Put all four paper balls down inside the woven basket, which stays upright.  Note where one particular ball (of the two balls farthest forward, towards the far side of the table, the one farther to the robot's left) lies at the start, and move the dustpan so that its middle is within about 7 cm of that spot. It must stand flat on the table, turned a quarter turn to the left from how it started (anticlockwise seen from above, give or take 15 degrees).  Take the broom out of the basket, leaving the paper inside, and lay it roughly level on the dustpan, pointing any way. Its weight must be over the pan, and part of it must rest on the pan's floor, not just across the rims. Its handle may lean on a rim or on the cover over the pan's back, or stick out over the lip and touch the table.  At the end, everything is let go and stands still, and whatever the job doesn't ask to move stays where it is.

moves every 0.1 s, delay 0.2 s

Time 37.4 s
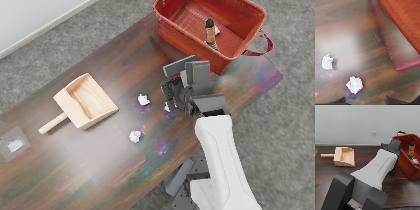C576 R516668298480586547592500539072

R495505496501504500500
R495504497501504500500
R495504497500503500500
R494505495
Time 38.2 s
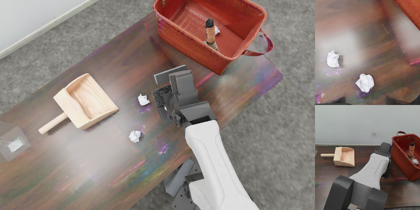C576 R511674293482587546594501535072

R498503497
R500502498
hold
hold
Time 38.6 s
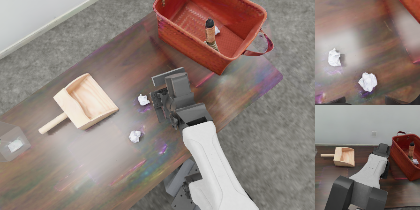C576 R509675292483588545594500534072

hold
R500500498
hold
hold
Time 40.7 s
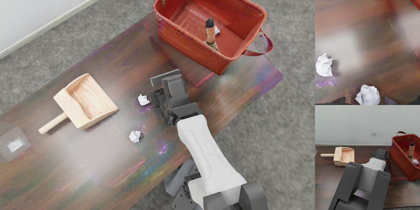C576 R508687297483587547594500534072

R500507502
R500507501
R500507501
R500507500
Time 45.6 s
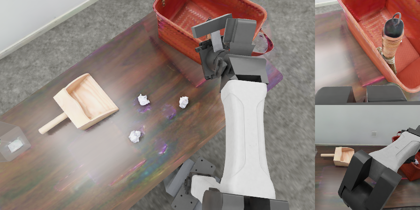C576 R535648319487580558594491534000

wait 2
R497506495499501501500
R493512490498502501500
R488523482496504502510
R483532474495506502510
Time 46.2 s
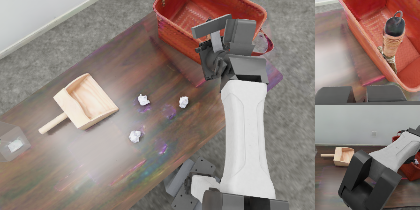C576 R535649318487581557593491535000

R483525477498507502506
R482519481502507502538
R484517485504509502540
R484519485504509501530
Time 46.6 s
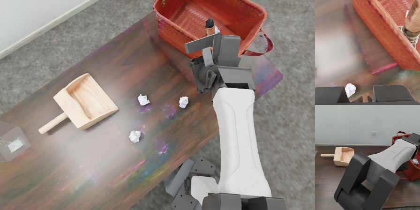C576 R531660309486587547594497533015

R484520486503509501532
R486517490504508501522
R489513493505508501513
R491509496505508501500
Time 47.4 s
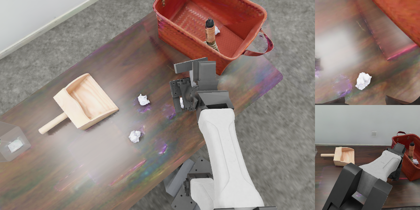C576 R524673297489590542597500524075

R494503500505504501500
R494503500505504501500
R494504500505504501500
R494503500505503501500
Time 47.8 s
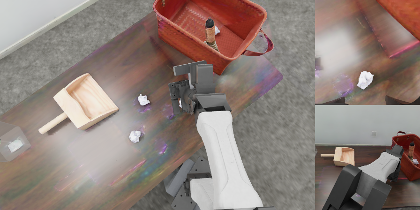C576 R523675296490590542598501522075

R495501501505503501500
R496498503506503501500
R497497504506502500500
R497497504506502500500
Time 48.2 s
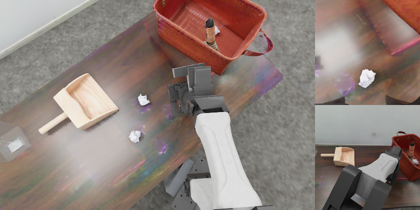C576 R522676295490591541598501521075

R497498504506502500500
R497498504506502501500
R497498504505502501500
R498498504503501500500
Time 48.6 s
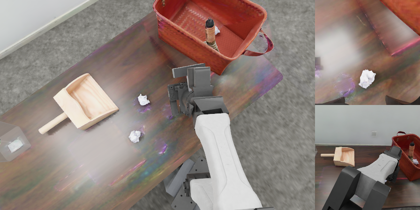C576 R522676295490590543598501520075

R499499503
hold
hold
hold
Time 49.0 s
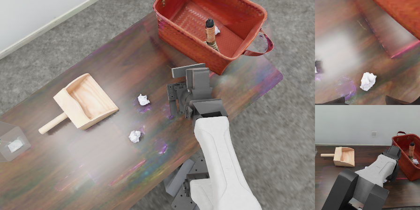C576 R521675296491588546598500519075

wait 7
R500510502
R499518505
R498525508
R497527511
R497523513
R497517513
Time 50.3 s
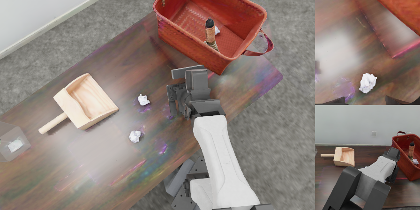C576 R521680296491589545598500519075

R497513512
R497512510
R497513508
R497513507
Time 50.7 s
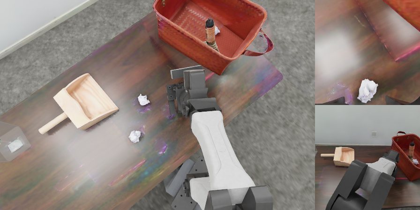C576 R521685299491589546598500519075

R497513507
R497513506
R497511505
R497508503
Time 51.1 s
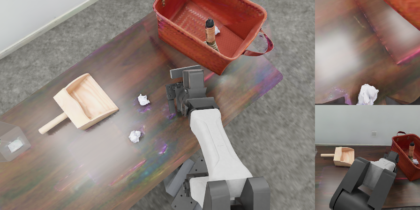C576 R521687300491588546598500519075

R497506503
R498505502
R498506501
R498506501
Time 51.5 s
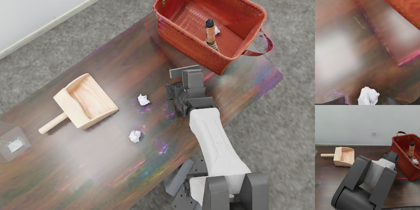C576 R521688301491588547598500519075

R498505500
R499503500
hold
hold
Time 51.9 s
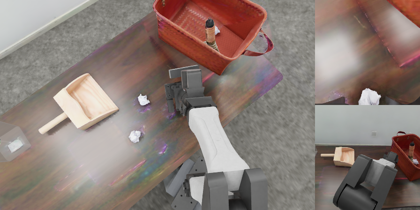C576 R520689301491588546598500519075

hold
R500501500500500500495
R500501499500500500495
R500500499500500500490
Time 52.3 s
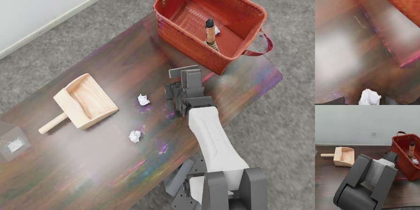C576 R520690301491588546598500519073

R500500500500500500490
R500499500500500500490
R500499500500500500490
R500499500500500500490
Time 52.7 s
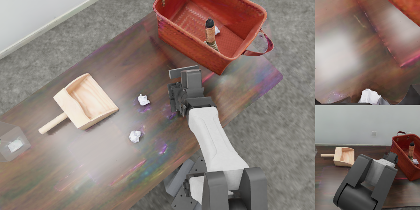C576 R520690301491588546598500519057

R500499500500500500490
R500499500500500500490
R500499500500500500490
R500499500500500500490
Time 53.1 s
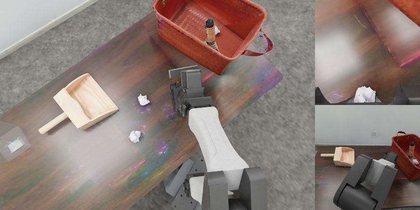C576 R520690301491588546598500519035

R500499500500500500490
R500499500500500500490
R500499500500500500495
R500499500500500500495
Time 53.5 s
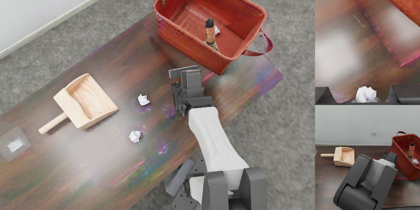C576 R520690301491588546598500519028

R502489499501500501495
R503478499501501501505
R511457503502502502500
R518437510503503504500
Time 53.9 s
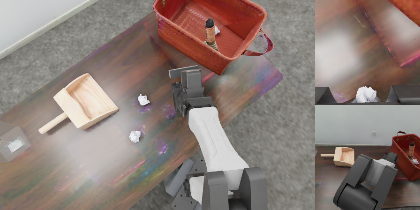C576 R520690301491588546598500519028

R527425519505504505500
R531426519504503506500
R530435515501501508500
R529442512499500509500
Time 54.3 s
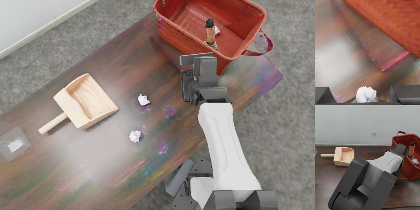C576 R527672308494585552599501511028

R529450517498500510500
R529457520497500510500
R525468520497500510500
R521477519498500510500
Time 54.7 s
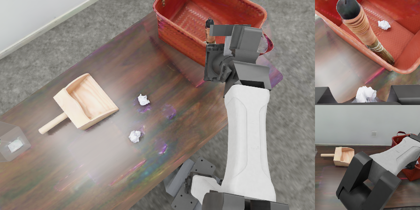C576 R540650318493581559600505504028

R517483518498499510500
R510490512498498508500
R511493518499499508500
R512496522500500508500
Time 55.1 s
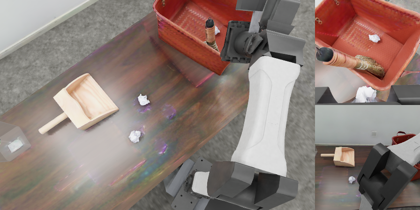C576 R549641328491579561599512499028

R516495531501501509500
R514498524501501508500
R510502525501502508500
R507505527500502509500
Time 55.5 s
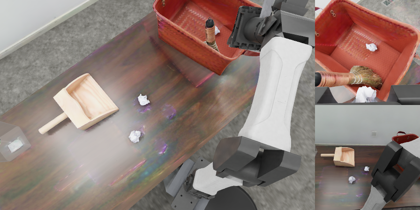C576 R555640337489577562599515498028

R508506536501503509500
R507507529501502508500
R502513526500502508500
R499515528500502508500
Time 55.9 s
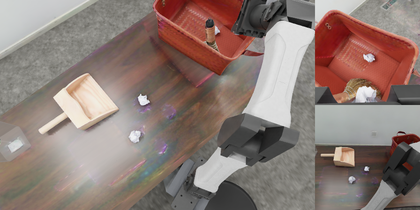C576 R558641349488575565598519495028

R498517536501503508500
R497515529501502508500
R490520526500501508500
R483522526501500507500
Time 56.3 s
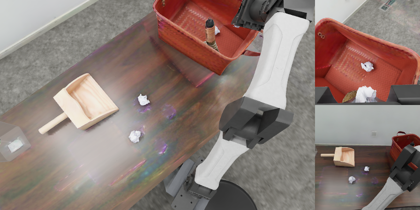C576 R561646358488575565597523491028

R480524532502499507500
R483520529503499505500
R485524526503498505500
R485527522503498505500
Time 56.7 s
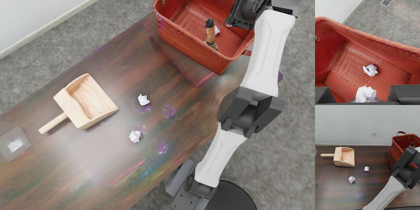C576 R557655364485576563595528488028

R483532522503497505500
R484533518501497505500
R482539514500496506500
R482538511500496506500
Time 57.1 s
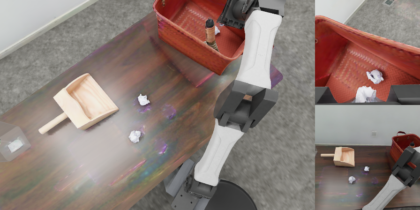C576 R553661370484575564595530489028

R483536509500495506500
R485530509501495506500
R486526509502495505500
R489520507502496505500
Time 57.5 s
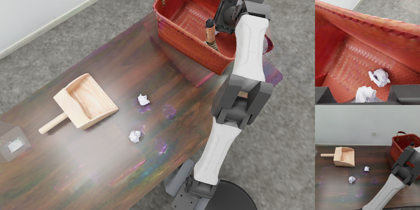C576 R549672371480576562594533490028

R490518506502497504500
R490517506501497504500
R490517504501497504500
R490517504501496504500
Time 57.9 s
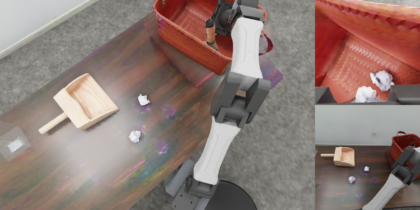C576 R547676372478575562594534491028

R490518503500496504500
R490517503500496504500
R490517502500496504500
R491515502500496504500
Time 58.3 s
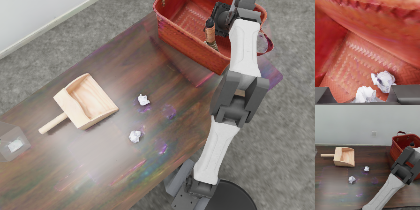C576 R546679373477575562593535492028

R492513501500497504500
R494512501500497504500
R494511501500497504500
R494510501500497504500
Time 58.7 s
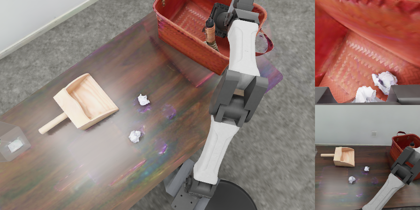C576 R545680373476575562593535493028

R494510501500497503500
R495510500499498503500
R497507500
R498503500
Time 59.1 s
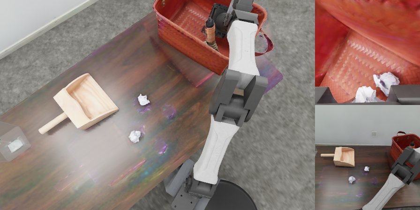C576 R544681373474574562593537494028

hold
R501497501
R501497501
R501497501
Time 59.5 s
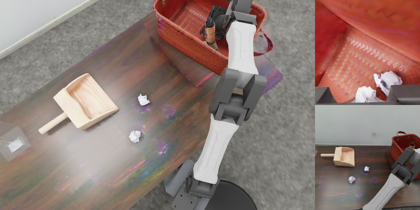C576 R543684373472575560592539495028

R501497501
R501497501
R501497501
R501497501
R501497501
R501497501501500499525
R501497501501500499525
R501497501501500499516
R501497501
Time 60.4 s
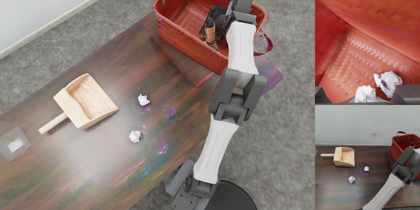C576 R543684373472575560592539495045

R501497501
R501497501
R501497501
R501497500
R501487499
R501477498502500500500
R498455502505499500500
R494434506508499500500
R486416509512497500500
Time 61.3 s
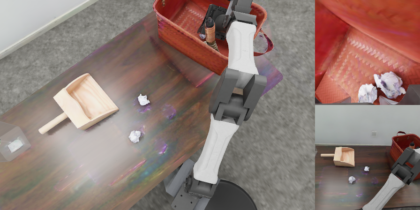C576 R543682374472574561592539495052

R477412507513496501500
R462418498511494500500
R452425492509493500500
R448442486505493499500
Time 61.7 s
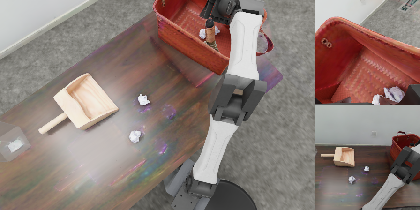C576 R541663380473565571593536503052

R451455484503494497500
R457466483501496496500
R474476485500499496500
R477482482498500495500
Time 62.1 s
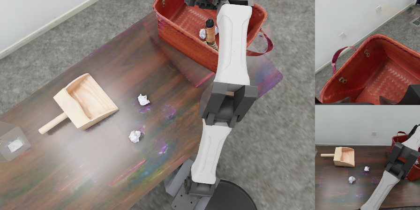C576 R522646380466558573593533517052

R476484478498499493500
R470484474497498491500
R475487475497498493500
R476494470495497492500
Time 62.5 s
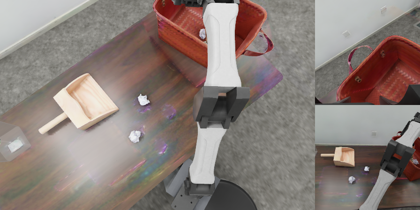C576 R514643378466559573594529520052

R481503464493498491500
R480508458492497489500
R489506466494499491500
R489505464495498491500
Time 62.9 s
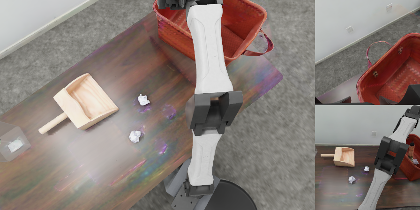C576 R502642372466563570594524524052

R492506461495498491500
R493509457495498491500
R494502468498498493500
R494503469500498493505
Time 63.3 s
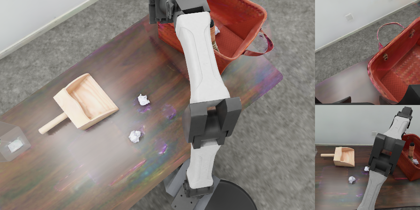C576 R496647361468570563594520526052

R496505468500498493505
R496510461499498492500
R497504471500498494500
R497504472501498494505
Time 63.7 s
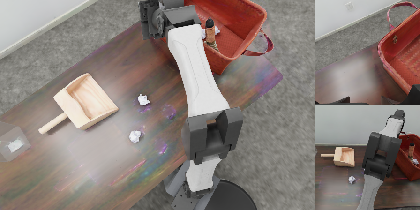C576 R492652348470576558595515529057

R498506471501499494505
R499512463499498493500
R499508471500499495500
R499508472500499495506
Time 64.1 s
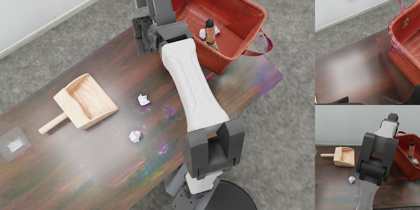C576 R490655339472578555594512531061

R499510471500499495506
R498514463499499494500
R498510471500499496500
R499510471500500496506
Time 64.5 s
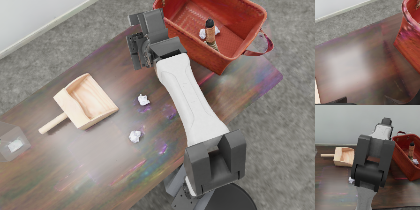C576 R488660329473581552594509534068

R500511471500501496506
R499515464499501495500
R499511471499501496500
R499511474499501497500
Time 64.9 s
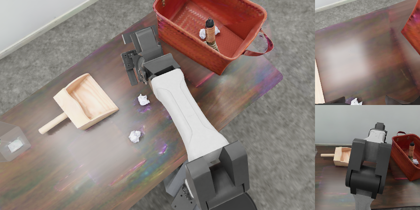C576 R486666318475584548593506537074

R501510477499502497500
R501512474499502497500
R501511475499502497500
R501508480499502498500
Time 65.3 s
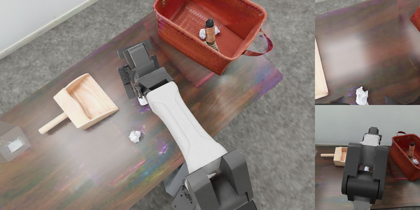C576 R484670310477586545592503540074

R503504488500503498500
R503502491501503499500
R504503490
R504503488500502499500
